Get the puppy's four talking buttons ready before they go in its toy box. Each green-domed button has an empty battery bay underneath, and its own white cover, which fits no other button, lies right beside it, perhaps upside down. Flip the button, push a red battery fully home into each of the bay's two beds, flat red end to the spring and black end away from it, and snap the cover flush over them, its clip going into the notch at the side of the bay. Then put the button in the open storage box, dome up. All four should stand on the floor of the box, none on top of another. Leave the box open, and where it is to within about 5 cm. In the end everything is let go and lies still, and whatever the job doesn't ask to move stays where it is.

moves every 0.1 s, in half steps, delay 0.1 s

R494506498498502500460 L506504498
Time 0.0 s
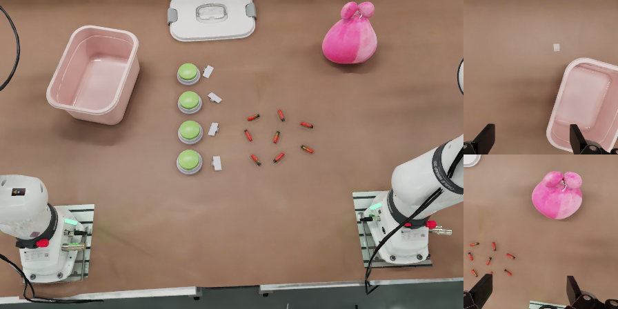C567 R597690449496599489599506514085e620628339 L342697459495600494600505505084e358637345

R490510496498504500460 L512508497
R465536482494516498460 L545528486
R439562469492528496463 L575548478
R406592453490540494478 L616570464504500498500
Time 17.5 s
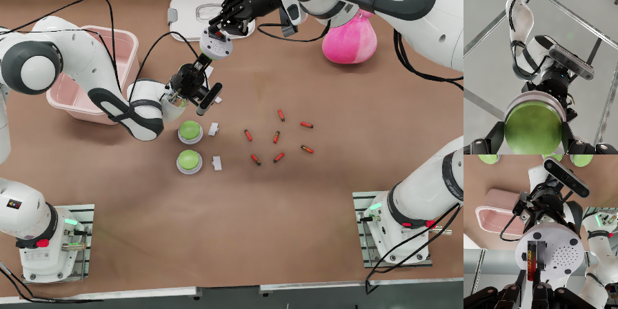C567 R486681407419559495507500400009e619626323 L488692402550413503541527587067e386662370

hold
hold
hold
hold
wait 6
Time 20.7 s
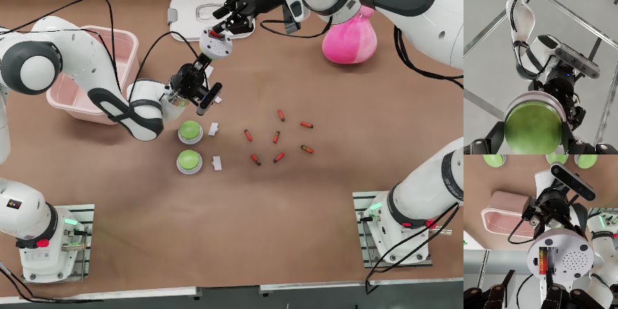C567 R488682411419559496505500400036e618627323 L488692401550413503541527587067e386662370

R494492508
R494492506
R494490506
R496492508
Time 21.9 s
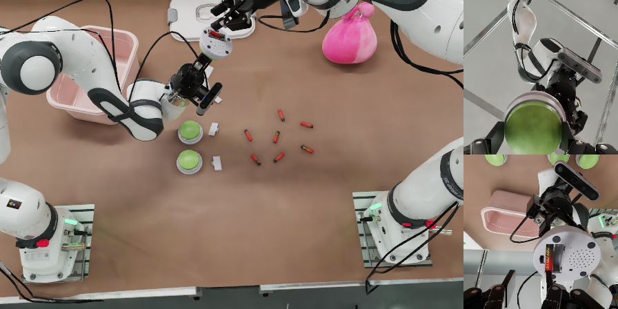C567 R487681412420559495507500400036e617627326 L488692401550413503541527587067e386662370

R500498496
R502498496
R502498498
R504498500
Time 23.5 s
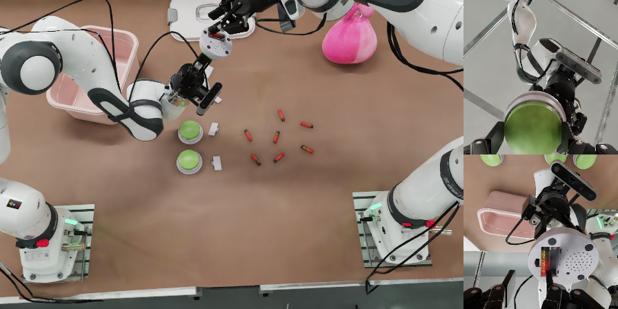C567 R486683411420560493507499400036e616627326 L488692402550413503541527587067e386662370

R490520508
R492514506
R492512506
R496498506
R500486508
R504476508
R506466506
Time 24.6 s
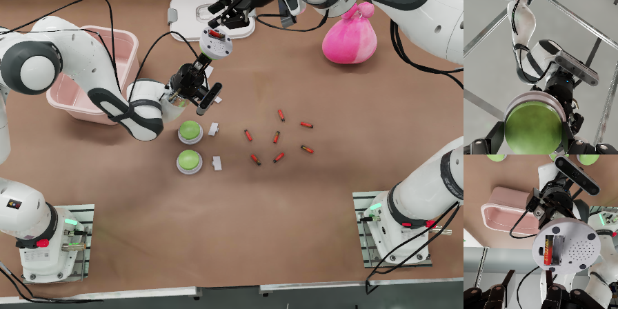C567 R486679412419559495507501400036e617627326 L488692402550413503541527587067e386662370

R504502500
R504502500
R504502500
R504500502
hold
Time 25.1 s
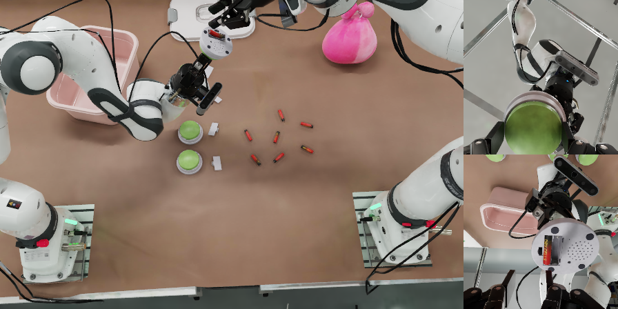C567 R486679412419559494507500400036e617627326 L488692402550413503541527587067e386662370

hold
hold
hold
hold
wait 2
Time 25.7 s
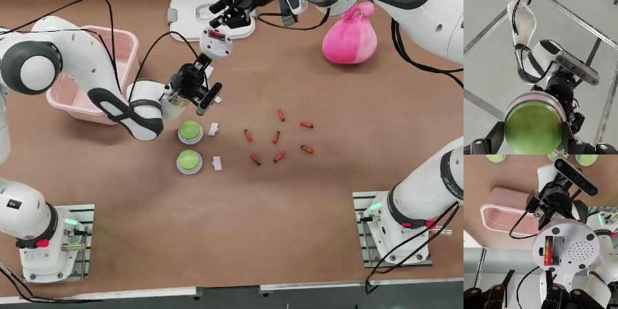C567 R486679412419559494507500400036e617627326 L488692402550413503541527587067e386662370

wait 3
R502504500
R502506500
R504510500
R506512500
R504516500
R500520498
R496526498
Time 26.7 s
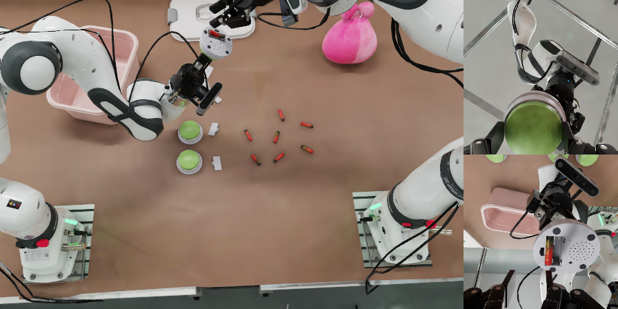C567 R487679412419559494507500400036e617627326 L488692402550413503541527587067e386662370

R494530498
R490532500
R488532501
R486532505
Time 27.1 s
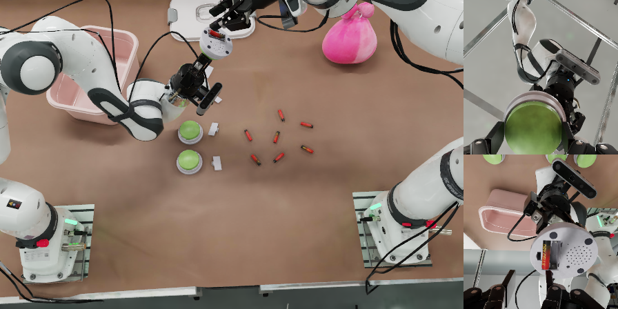C567 R486681411420559493508500400036e617627326 L488692402550413503541527587067e386662370

R486532507
R484532507
R484532507
R486528507
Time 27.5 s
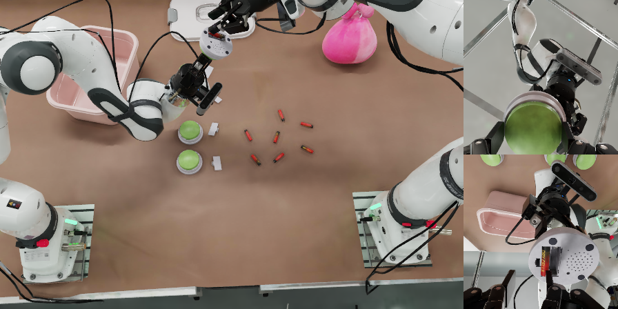C567 R486683411420560493508499400036e616627327 L488692402550413503541527587067e386662370

R486524507
R488522507
R488520507
R488520505
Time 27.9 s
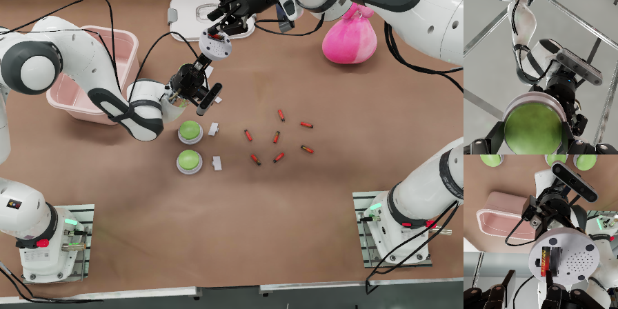C567 R485684411421560493508499400036e616627327 L488692402550413503541527587067e386662370

R488520505
R492514506
R496504504 L500496500
R504486504 L500496498
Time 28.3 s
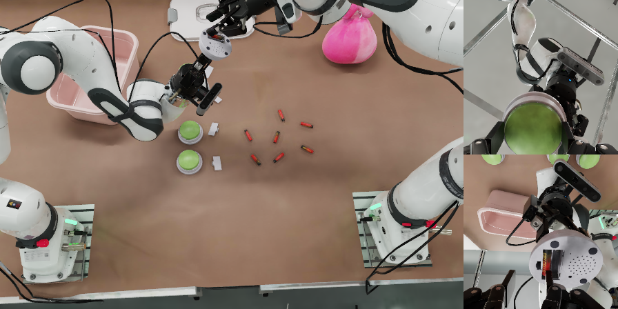C567 R484686411420559494508500400036e615627327 L488693402550413503541527587067e386662370

R510468502 L500494498
R514460503 L500494498
R518450503 L500496498
R518456501
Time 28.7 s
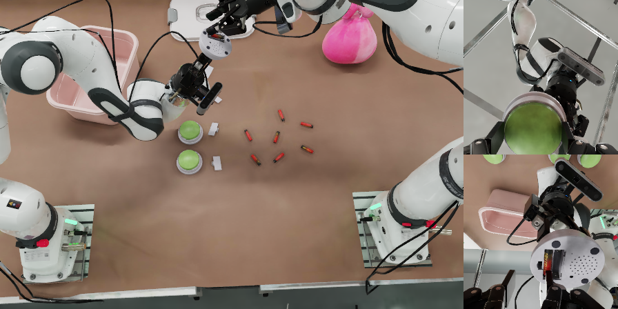C567 R484685412419559495507501400036e615627327 L488692402550413503541527587067e386662370

R516464497
R516474495
R514478495
R514480495
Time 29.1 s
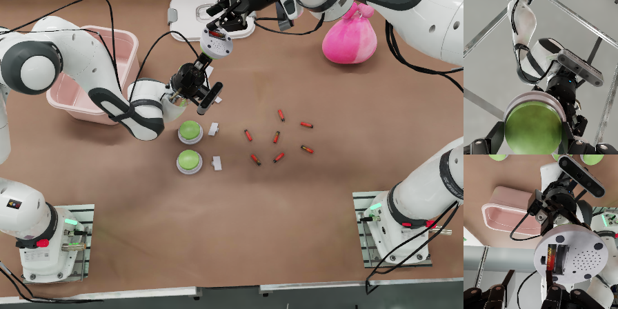C567 R485682413419558496507502400036e616627327 L489692402549413503541526587067e386662370

R514480495
R514482495
R510486496
R506492496
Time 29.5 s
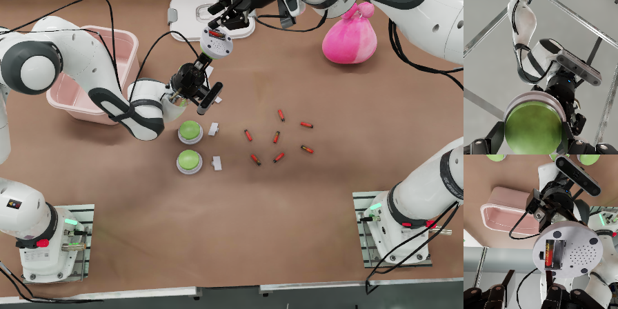C567 R486680412419558495507501400036e617627326 L489692402549413503541526587067e386662370

hold
R500504500
R498506502
R498506502
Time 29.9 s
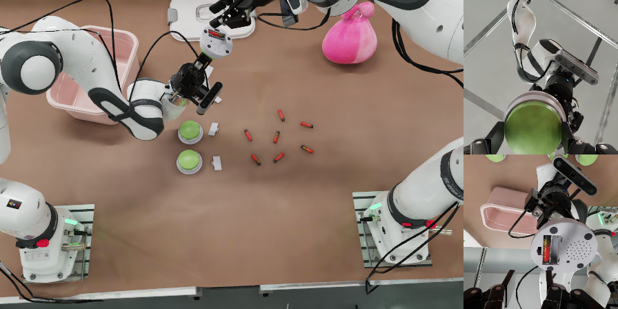C567 R487679412419559494507501400036e617627325 L488692402550413503541527587067e386662370

R498506502
R498506502
R498506502
R498506502
R498506502
R498504502
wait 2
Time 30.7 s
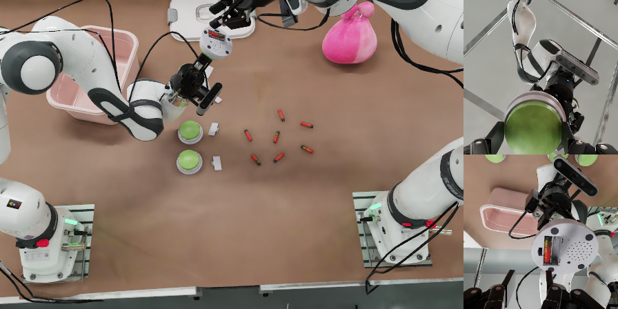C567 R487680412419559494507500400036e617627326 L488693402550413503541527587067e386662370

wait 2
R508492500
R518486501
R544472504500500500495
R568458505498500500495
R580478506492500494495 L498500500502496500490
R584506504489500487500 L498500500504492502490
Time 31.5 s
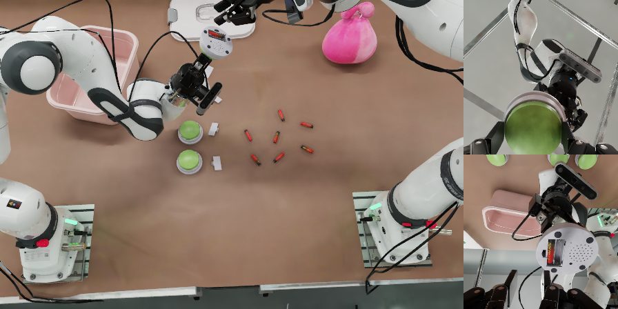C567 R491678414420559494508500400031e618627325 L488692402550413503541526587067e386662370

R590564504481502475500 L500500500516472503490
R596610505476502467500 L500500500526454501490
R602642505472502461500 L502500500542426502490
R604656509470504459500 L502500498552406503490
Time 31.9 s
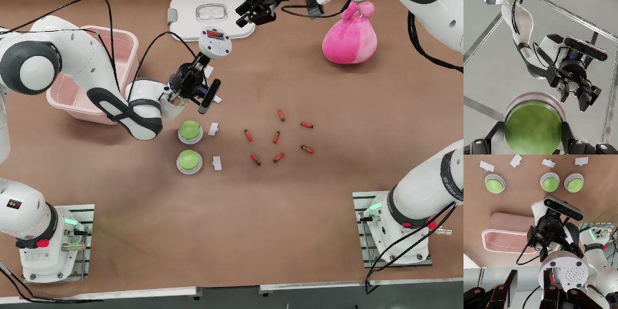C567 R505687416428569489507491401031e619627325 L488692402550414502528519594067e386661369

R602660511472506459500 L504500498560392503490
R600660509474506457500 L506500502564384503490
R596658501478508457500 L506498504566380503490
R594656493482510457500 L506498504566380503490
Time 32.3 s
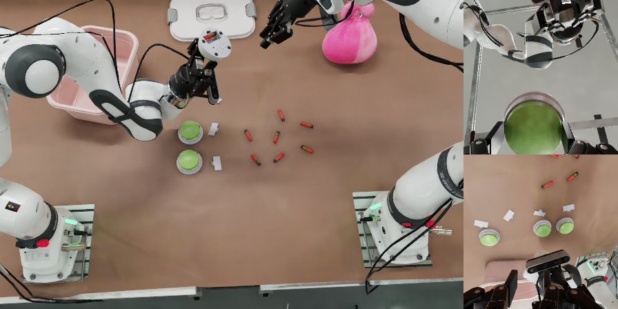C567 R521711418445581480501477403031e617627331 L487693401551414502475487596067e389661368

R591654478490512457500 L506496506566380501490
R592654470498514458500 L506498504566380501490
R588654462508516458500 L506500504566378501490
R586654452514518459500 L506500504566378503490
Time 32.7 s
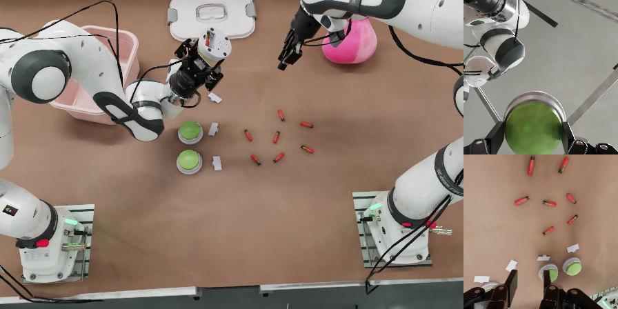C567 R536736417465591478490472404031e615628336 L487692401550414502427458554067e393660365

R585654442518518459500 L506500504566378503490
R585654438522518459500 L506500504566378503490
R581652438524518463500 L504502504566380503490
R579650442524516465500 L504502502566380503490
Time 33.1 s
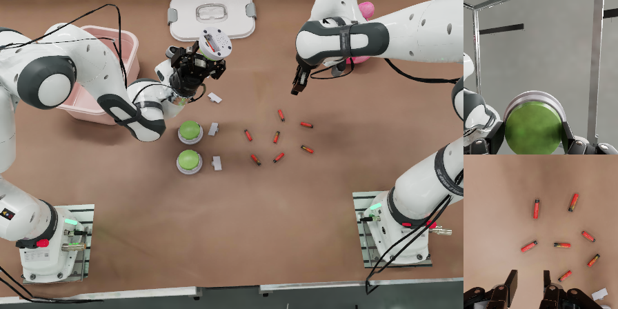C567 R549760411485598488476484404031e613628336 L488692401550414502415450485067e396659362

R560642451519514475500 L506504502562386503490
R542636462515510483500 L506504502558394503490
R521598477508506492500 L506504500544416502490
R509564488504504498500 L506504500532438502490
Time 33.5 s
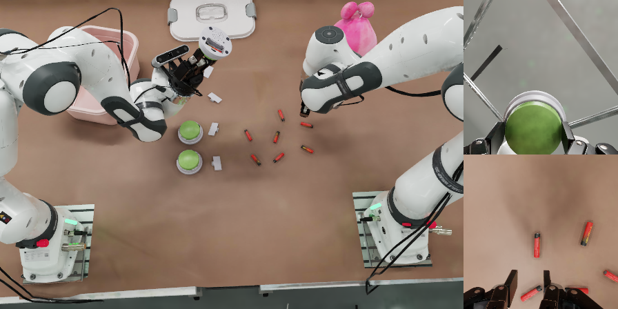C567 R559780404500600498469498405031e610630340 L488692402550413502441464428067e399658359

R500530496 L504504500518462501490
R500508502 L504504502508478500490
R500496504 L504506502502488500490
R500494504 L506506500500492500490e500502504
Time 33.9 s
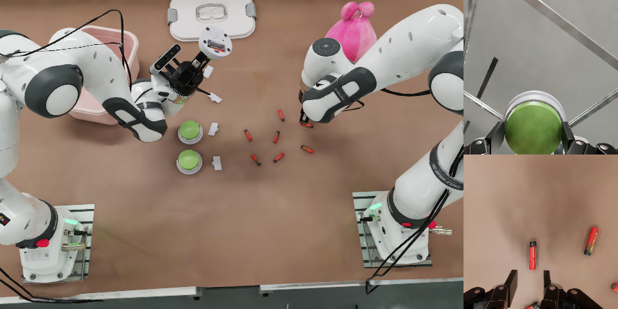C567 R559787402500600498469498405031e607632346 L487691402550413502456473414067e400658358

R500494502 L506506500500494500490e500502504
R500496498 L506506500
R500496496 L506506500
R502496496 L504506502
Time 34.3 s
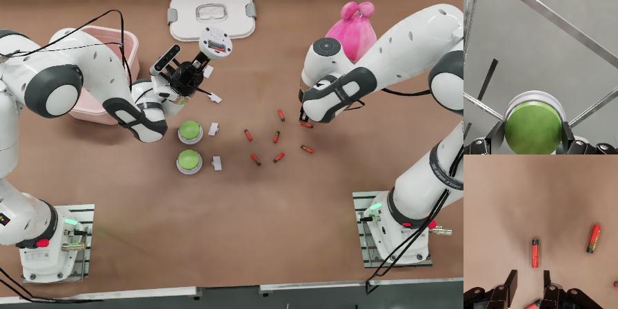C567 R559787403500600499468499405031e607632346 L488691401550413502458474413067e400658358

R502496496 L504506504
R504496496 L502506506
R504496496 L502506508
R504498496 L502506506
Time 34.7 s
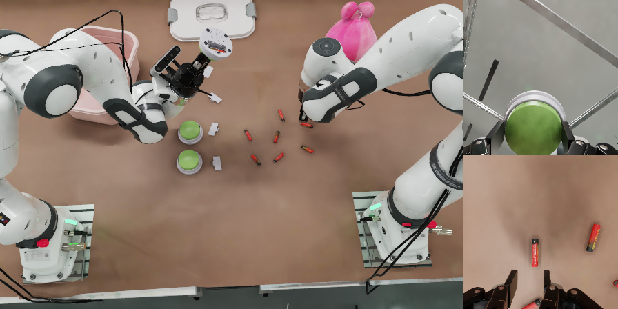C567 R559786403500600499468499405031e607631346 L488692401550413503458473413067e400658358

R504498496 L504504504
R502500496 L504504502
L504504500
hold
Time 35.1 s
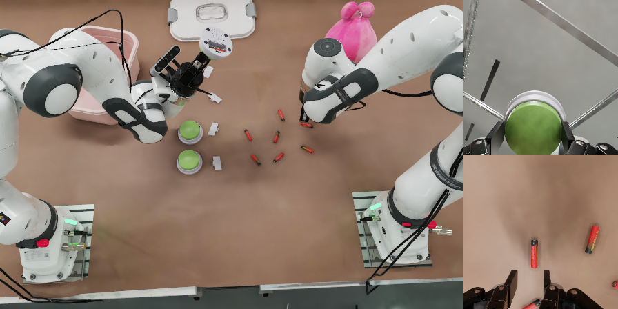C567 R559786403500600500468500405031e607631345 L488692401550414503459473413067e400658359

hold
hold
hold
hold
hold
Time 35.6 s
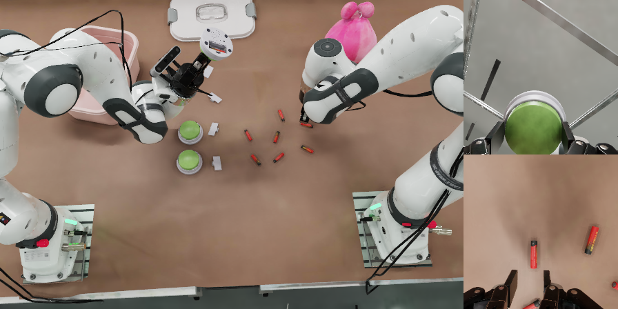C567 R559786402500600500468500405031e607631345 L488692401550414503459473413067e400658359

hold
R498512502
R496522502
R494544500
R494566500
R494572500
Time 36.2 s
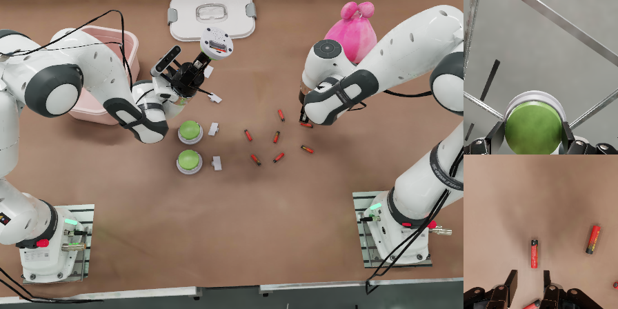C567 R559787402500600501468501405031e607632346 L488692402550413503459473413067e400658359

R494570502
R496558504
R496546508e462526534
R493530512e465520520
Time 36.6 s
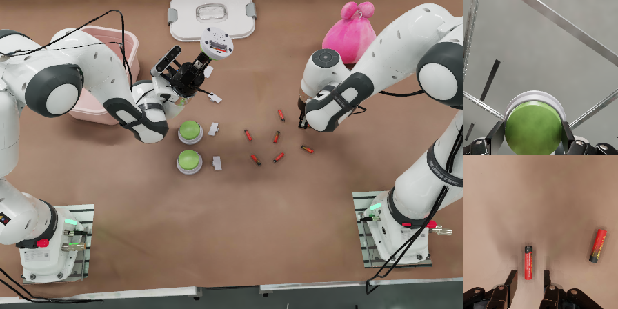C567 R559795401499600500468500405031e604634352 L488692402550413503459473413067e400658359

R491522512
R487516511
R489514512
R493514514
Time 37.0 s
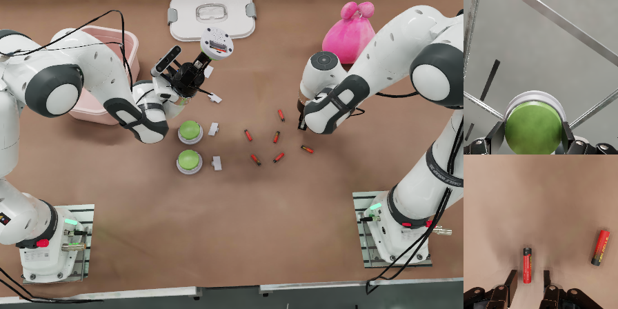C567 R559796401500600501468501405031e602635352 L488692402550413503459473413067e400658359

R495516514
R496516510
R494514506
R496510502
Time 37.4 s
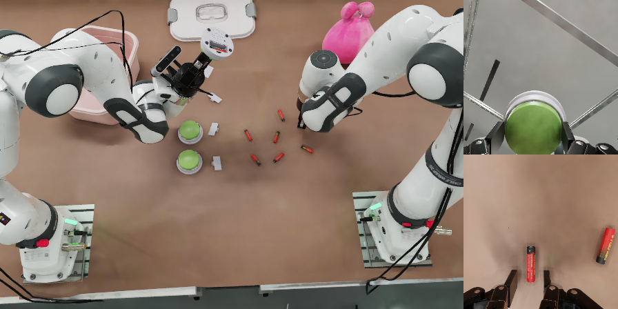C567 R559797402500600500468500405031e601636353 L488692402550413503458473413067e400658359

R498504500
R502504496
R502504496
R502504496
R502504496
R502504496
R502504496
R502504496
R502504496
R502504496
R502506494
R502506494
R502506494
R502508492
R502508492
R502508492
R502508492
R502508492
R502508492
R502508492
R502508492
R502508492
R502508492
R502508492
R502508492
R502508492
R502508492
R502508492
R502508492
R502510490
R502510490
R502510490
R502510490
R502510490
R502510490
R502510490
R502510490
R502510490
R502510490
R502510490
R502510490
R502510490
R502510490
R502510490
R502510490
R503512488
R503512488
R503512488
R503512488
R503512488e486504499
R503512488e486504499
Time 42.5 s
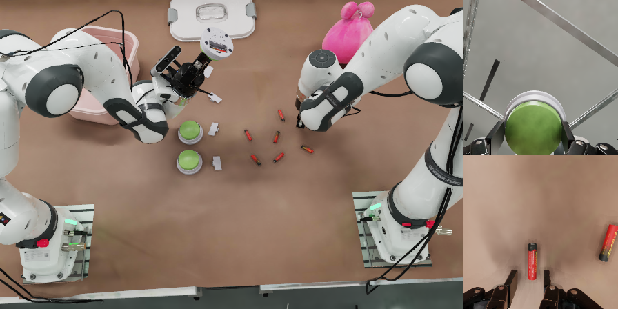C567 R558798403500600500468500405031e600636354 L488692402550413503458473413067e400658359

R503512488
R503512486
R503512486
R503512486
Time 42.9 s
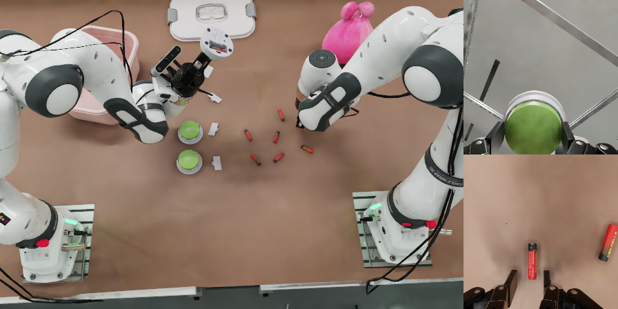C567 R558798403500600500468500405031e599636353 L488692402550413503458473413067e400658359

R503512486
R503512486
R503512486
R503512488
R503512486
R503512488
R502508494500500500469
R502502500500500500469
R502502498500500500470
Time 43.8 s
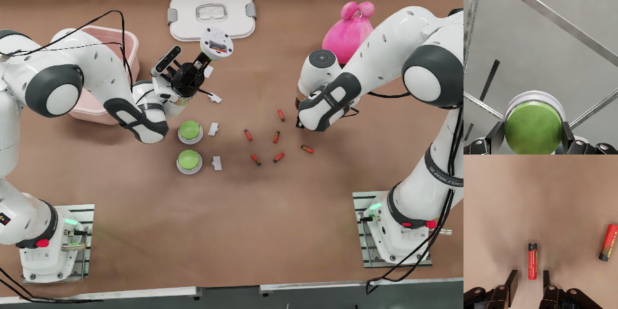C567 R558797403500600500468500405023e599636353 L488692402550413503458473413067e400658359

R500502494498500498485
R500500492498500498491
R500498492498500498491
R500472492498500498491
